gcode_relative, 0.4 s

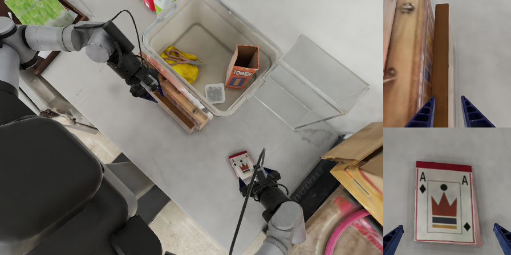R 369 -400 72, 21 52 -83, 93 -37 0, 103. L 329 80 198, 3 -69 -73, -100 -1 -3, 32. Camera 249 -168 1019, 10 9 -99, 68 -74 0

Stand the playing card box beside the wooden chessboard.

T2 G91 G1 X-20.8 Y-51.6 Z-0.7 A10.2 B11.1 C3.5 S42.7
